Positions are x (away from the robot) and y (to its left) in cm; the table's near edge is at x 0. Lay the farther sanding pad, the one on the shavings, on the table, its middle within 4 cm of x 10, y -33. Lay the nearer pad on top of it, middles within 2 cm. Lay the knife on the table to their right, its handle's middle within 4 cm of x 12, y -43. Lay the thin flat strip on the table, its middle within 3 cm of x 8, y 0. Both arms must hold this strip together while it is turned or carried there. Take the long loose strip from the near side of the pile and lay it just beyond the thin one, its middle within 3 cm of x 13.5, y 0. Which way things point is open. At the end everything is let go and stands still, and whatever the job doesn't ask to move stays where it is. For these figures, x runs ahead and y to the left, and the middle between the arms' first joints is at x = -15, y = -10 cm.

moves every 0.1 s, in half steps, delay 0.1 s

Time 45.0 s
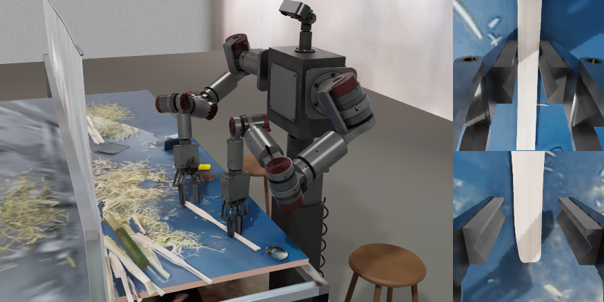C520 R469709681507596473420490441045e482644761 L508711629500600500580501560017e537636574

L500494500
L500496500
L500496500
L500496500
L500494500
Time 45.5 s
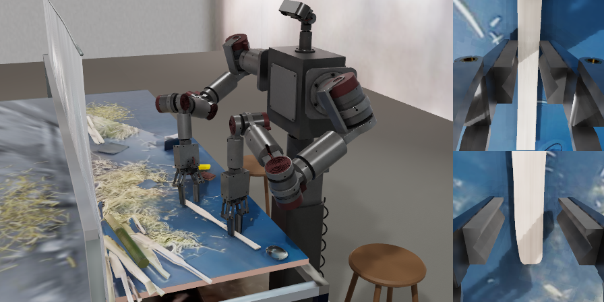C520 R469709681507596473420490441045e482644761 L508710629500600500580501560017e537635574

L500494500
L500494500
L500496500
L500496500
L500494500
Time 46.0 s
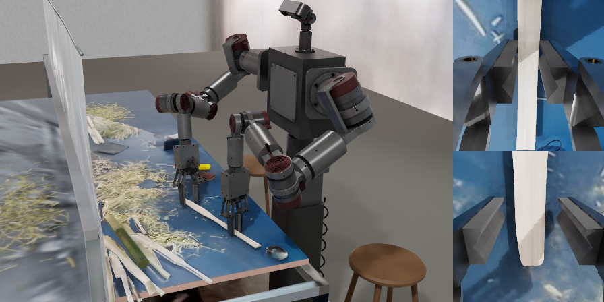C520 R469709681507596473420490441045e482644761 L508709629499600500580501560017e537635574

L498494500
R500500500500500500473
R500500500500500500473
R500500500500500500483
R500500500500500500493
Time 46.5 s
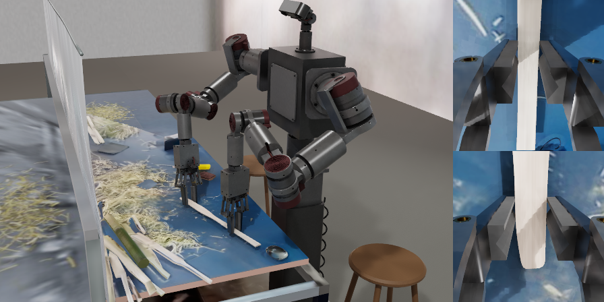C520 R469709681507596473420490441026e482645761 L508708629499600500580501560017e536634574

R500500500500500500493
R500500500500500500493
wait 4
R507488507 L505488506
R514476515500504500490 L507476509500504500490
R516486520500506500490 L507484511
R519498522500506500504 L508496513500506500490
R521504522 L508502515
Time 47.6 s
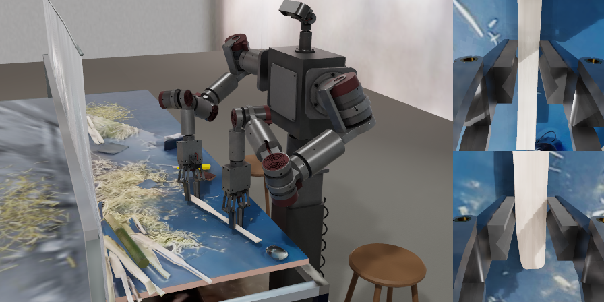C520 R471706684506596473418489444026e483647763 L510705630499600500581501558017e535633575

R521504522500504500490 L508502515500504500490
R521504522500506500490 L510500515500506500490
R519504522502506500504 L510500515500506500490
R514502517 L507500511
R514502515500504500490 L507502511500504500490
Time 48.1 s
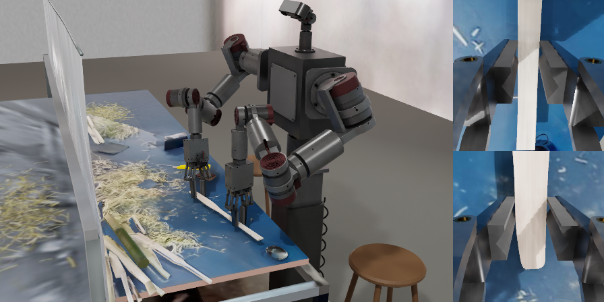C520 R476706689505596473416490447026e486653766 L512705634500600500584500555017e534634578

R516502518500506500490 L508502513500506500490
R521504522500506498504 L508502513
R521504522 L510502515500506500490
R521504522500506500490 L510502515500506500490
R519504522500506500490 L508502515500506500490
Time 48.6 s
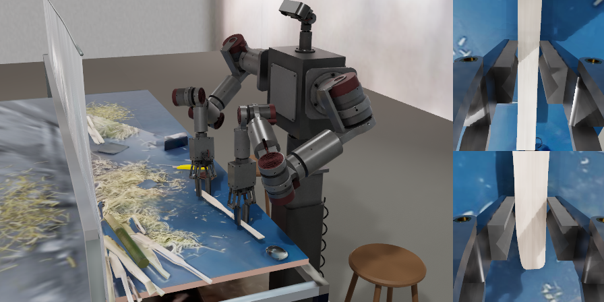C520 R481707694504596472413490451026e488657769 L514705637500600500586500551017e533635580

R514504515502504500504e493508513 L507502509
R514502515502504500500e491506513 L507502511500504500490e501514512
R514500518500504500490 L508502513500504500490e500516516
R521504522500506500490 L510504517500506500490
R521506522500506500504 L510504515500506500490
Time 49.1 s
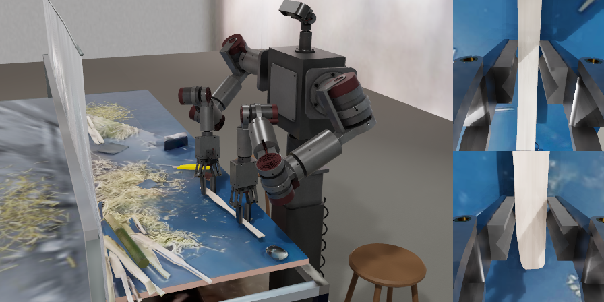C520 R485707698503596473411490455026e489660772 L516706640499600500588501547017e532636583

R520504520 L510502515500504500490
R520504520500504500490e496510517 L510502515500504500490
R514504515e489506513 L507502511
R512504515500504500504 L505502511500504500490
R516502518 L508504513500506500490
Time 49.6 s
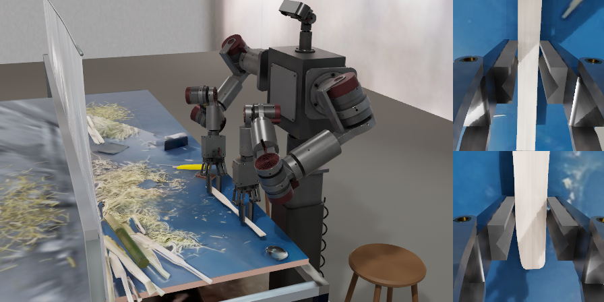C520 R490708703502596472409490459026e491663776 L518706644499600499590501543017e531637586

R520504520500506500490 L510504515502506500490
R520504520500506500490 L510504515500506500490
R522504520500506500504e496508515 L510504515500506500490e500514518
R521506522e492506515 L508504517e502516518
R510504515502502500490 L507504511500502498490
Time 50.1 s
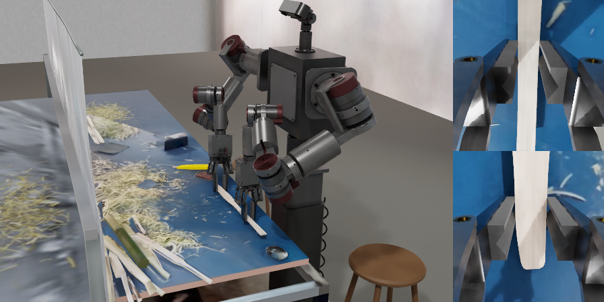C520 R496709708500596472407490464026e493666779 L520707648499600500593501538017e530639589

R509504511 L507504507
R511504509500504500504 L505504507500504500490
R507504505500502500518 L503504506
R502502502500500500517e493500505
R500500502500500500512e490498503
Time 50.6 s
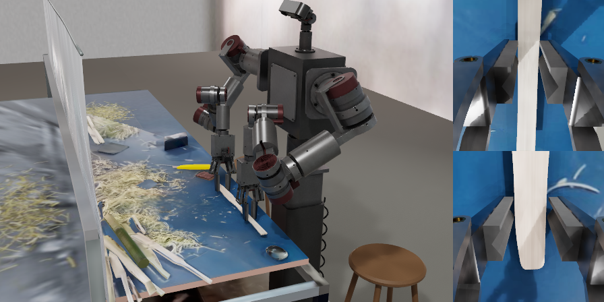C520 R498710711500596473407490466035e493667781 L521708649499600500593501536017e530640591

hold
hold
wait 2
L500510500
L500524500
L500516500500500500514
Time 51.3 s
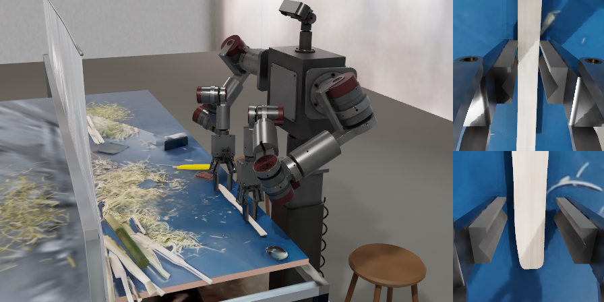C520 R498710711500596473407490466041e492667781 L521709650499600500593501536017e531640591

L502504498500500500514
L500500500500500500512
hold
hold
hold
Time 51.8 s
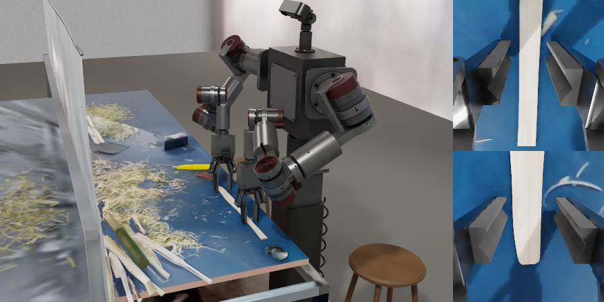C520 R498710711500596473407490466041e492666781 L521711650499600500593501536030e531641591

hold
R500486500500500500509 L500490500500500500512
R500470500500500500509 L500480500500500500512
R500454498500500500539e473474475 L500438500500500500507
R502444498500500500535e468466467 L498400500e466462522
R498464496498498502523 L494434503e480476518
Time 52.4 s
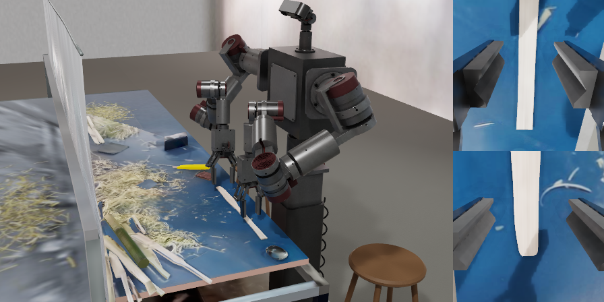C520 R498703711500596473406491467069e489664778 L522702649500600500593500537041e529639592

R498488496498498500506 L498482504
hold
hold
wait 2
R483498512500504502500e485496508
R437490546503512506500e441486529
